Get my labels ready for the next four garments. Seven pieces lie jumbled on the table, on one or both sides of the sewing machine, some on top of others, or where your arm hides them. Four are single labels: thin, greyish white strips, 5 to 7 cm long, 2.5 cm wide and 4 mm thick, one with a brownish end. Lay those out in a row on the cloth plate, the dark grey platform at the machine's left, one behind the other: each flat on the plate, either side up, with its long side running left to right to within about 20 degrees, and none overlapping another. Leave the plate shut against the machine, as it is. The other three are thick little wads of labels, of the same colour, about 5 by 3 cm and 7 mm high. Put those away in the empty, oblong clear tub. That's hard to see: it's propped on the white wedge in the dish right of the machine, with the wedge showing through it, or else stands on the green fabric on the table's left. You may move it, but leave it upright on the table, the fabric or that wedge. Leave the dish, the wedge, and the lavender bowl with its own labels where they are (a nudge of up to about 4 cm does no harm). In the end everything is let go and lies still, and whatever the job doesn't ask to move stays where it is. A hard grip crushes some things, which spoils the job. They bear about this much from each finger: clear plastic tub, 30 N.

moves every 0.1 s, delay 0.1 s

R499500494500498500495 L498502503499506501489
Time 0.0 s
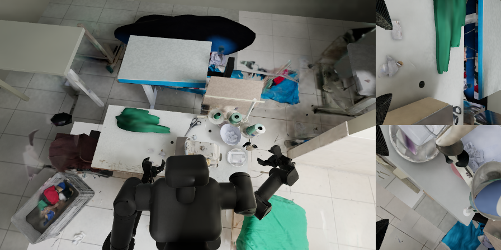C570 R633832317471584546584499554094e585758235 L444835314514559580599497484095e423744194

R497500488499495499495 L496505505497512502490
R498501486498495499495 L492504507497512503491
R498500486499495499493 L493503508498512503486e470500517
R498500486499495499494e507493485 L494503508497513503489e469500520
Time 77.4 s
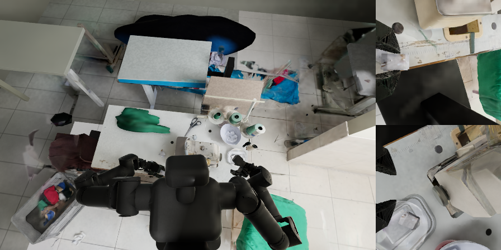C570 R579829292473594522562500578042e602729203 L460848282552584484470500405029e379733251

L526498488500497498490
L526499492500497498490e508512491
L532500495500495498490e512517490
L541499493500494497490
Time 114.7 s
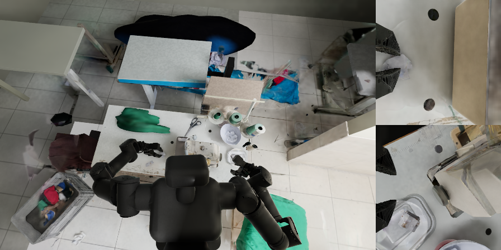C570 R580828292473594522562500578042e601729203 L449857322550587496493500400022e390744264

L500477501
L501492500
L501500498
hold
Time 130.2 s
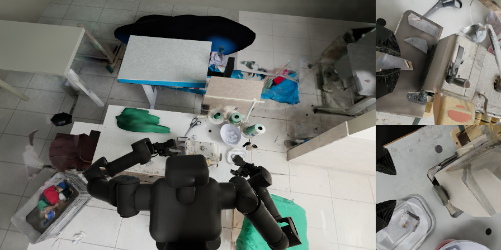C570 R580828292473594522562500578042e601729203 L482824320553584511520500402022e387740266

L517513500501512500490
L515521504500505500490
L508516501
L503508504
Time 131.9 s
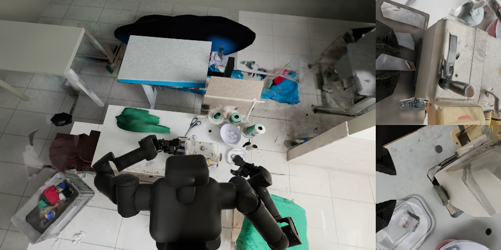C570 R580828292473594522562500578042e601729203 L488831322554584502505499400029e393743273

L495478503
L499490505
L500498501
Le501503497
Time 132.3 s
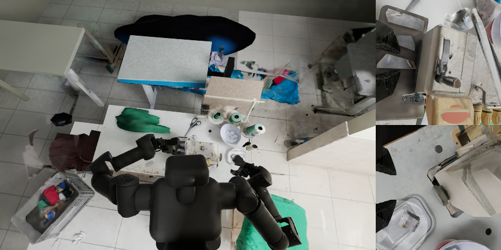C570 R580828292473594522562500578042e601729203 L487826323555584503505500400029e391741272

Le501503497
L502499500
hold
hold
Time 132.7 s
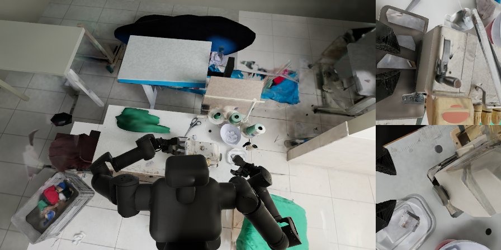C570 R580828292473594522562500578042e601729203 L487826323555584502505500400029e391741272

hold
hold
hold
hold
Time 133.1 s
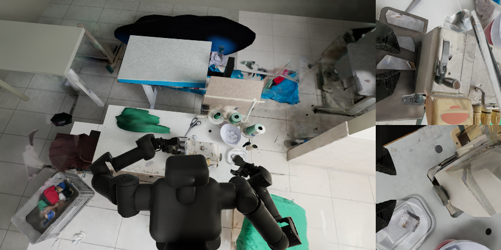C570 R580828292473594522562500578042e601729203 L487826323555584503505500400029e390741271

hold
L486506496500497501500
L473511492500494501500
L466515488500493501500
L479510491500496501500
L479510491499496501507
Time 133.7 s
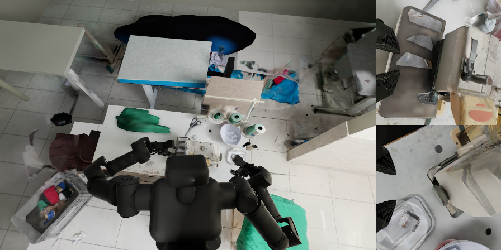C570 R580828292473594522562500578042e601729203 L477830320553584507512500401029e385738265

L473511492500494500507
L464516489499493501505
L477511492499495501500
L478510493500495501505
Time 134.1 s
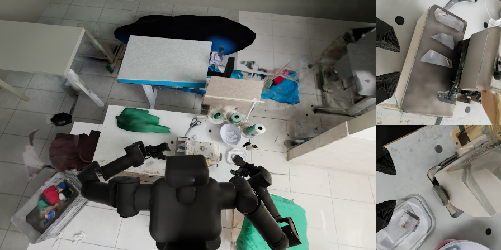C570 R580828292473594522562500578042e601729203 L466834317552585511520500402035e380734259

L473511491500494501505
L464516487499493502500
L478510492499496501500
L477510492499496501500
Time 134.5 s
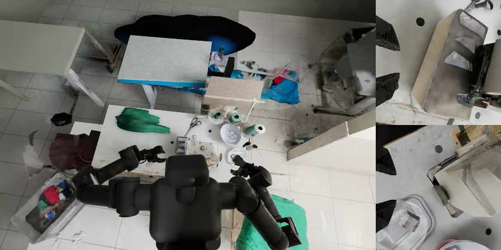C570 R580828292473594522562500578042e601729203 L456839313550585514527500404038e377730255

L473511492500494500500
L463517488499492502500
L477511492499495502500
L478510492500496501500
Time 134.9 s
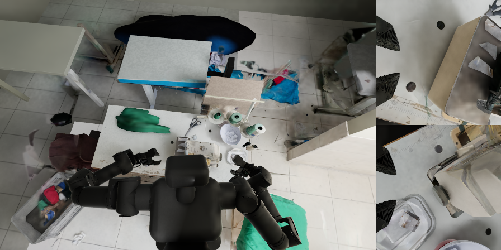C570 R580828292473594522562500578042e601729203 L447843310549586518534500406038e375726252

L472511492500494500500
L465515488499493502500
L477510493499496502500e498497491
L482508493499497501500e499499492
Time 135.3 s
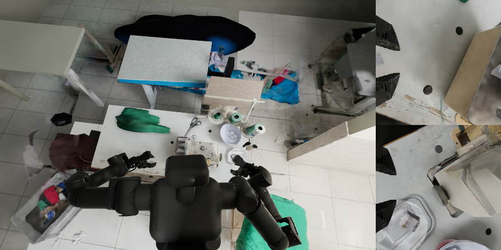C570 R580828292473594522562500578042e601729203 L436847307546586521541500409038e373724249

L483507495500496500500
L482508493500496501500
L485506496500497501500
L488505496
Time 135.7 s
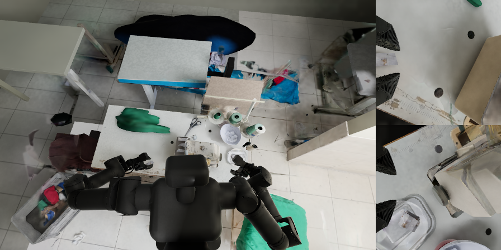C570 R580828292473594522562500578042e601729203 L431850305545586523546500411038e373723247

L490504498500498500500
L491503498
L492503498500498501500
L492503499
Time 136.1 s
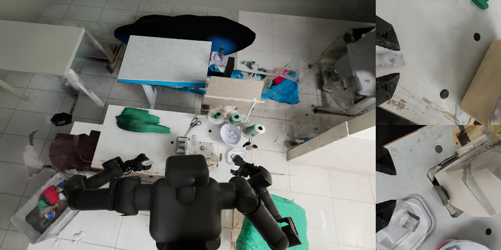C570 R580828292473594522562500578042e601729203 L428851304544586524548500412038e373723246

L493503498
L493502499500499500500
L496501499
L498500499
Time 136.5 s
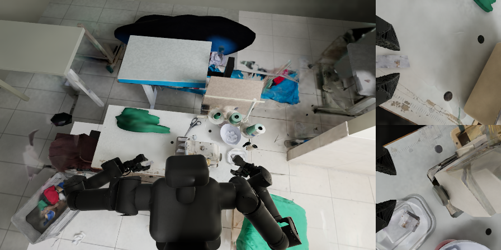C570 R580828292473594522562500578042e601729203 L426852304544586525548501413038e373723246

hold
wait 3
L497511500500498500500
L495521499
L497517497
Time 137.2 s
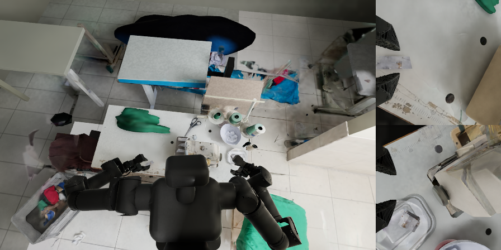C570 R580828292473594522562500578042e601729203 L425854304543586526550501413038e373724246

L499509498
L500505501
L501506501
L501506501
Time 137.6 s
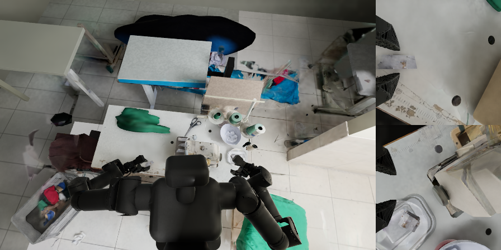C570 R580828292473594522562500578042e601729203 L424858303543587526550501414038e375728246

L501503500500499500473
L501501500500499500473
L501500500500500500479
L499501500500500500491
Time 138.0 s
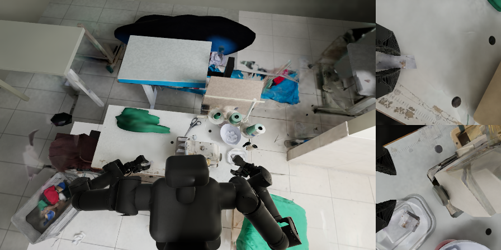C570 R580828292473594522562500578042e601729203 L425859303543586526551500414022e376729245

L499501500500500500490
L500501499500500500490
L500486499
L500471499
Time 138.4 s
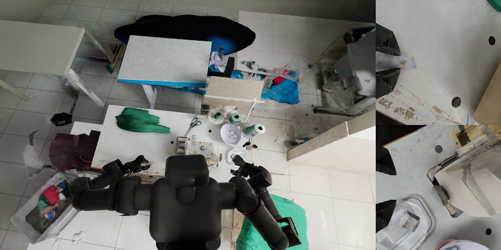C570 R580828292473594522562500578042e601729203 L425859303543586526551500414022e375728246

L500477502
L501492501
hold
hold
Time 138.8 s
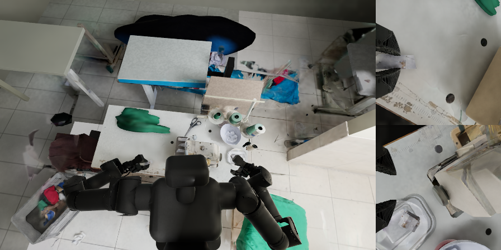C570 R580828292473594522562500578042e601729203 L425852303543586526551501414022e372722246

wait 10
L517486501500506500490
L535471502500512499490
L545462507501514498490
L543462507501514499490
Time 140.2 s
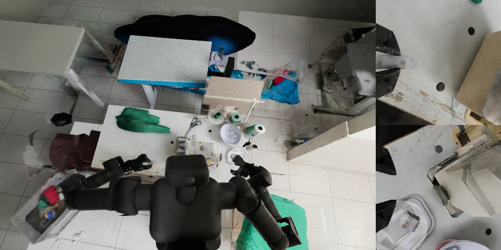C570 R580828292473594522562500578042e601729203 L433845303546586520541500409022e372720247

L544462507501514499490
L544462508502514498490
L540469508502512498490
L535477508501509498490
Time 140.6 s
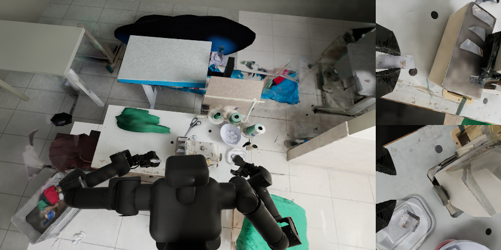C570 R580828292473594522562500578042e601729203 L450831304550586511522500403022e371719250

L534480507501509499490
L521488505501506499490
L523493505501506499490
L529496505500508500490
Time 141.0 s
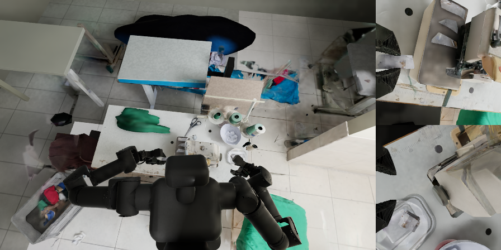C570 R580828292473594522562500578042e601729203 L461825306552585506512500401022e374724253

L539492506500510498490
L523495506501506498490
L522500506501505499490e514519507
L528504506500508500490e521526512
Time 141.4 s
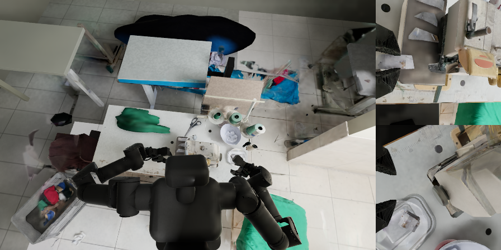C570 R580828292473594522562500578042e601729203 L473824308553585500500500400022e380733258

L539502506500509498490
L522501506500505499490
L515511506
L513521507500501501490
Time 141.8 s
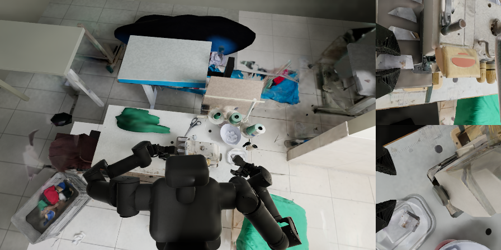C570 R580828292473594522562500578042e601729203 L484826310554584496492500400022e387741263

L512516502
L505508504
L501506507
L500506507
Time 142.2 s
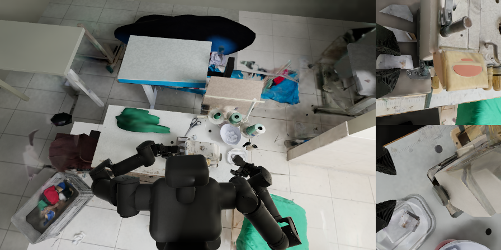C570 R580828292473594522562500578042e601729203 L487831311554584495491500400022e391744264

L500506507
L500505505
L500503502
L500502500500500500514
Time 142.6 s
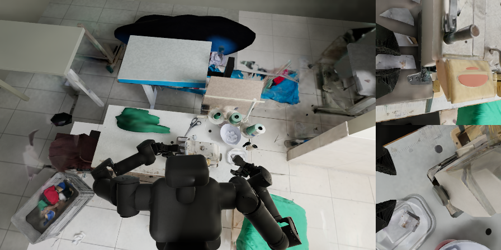C570 R580828292473594522562500578042e601729203 L487832313554584495491500400022e392745265

L499502500500500500510
L499502500500500500507
hold
hold
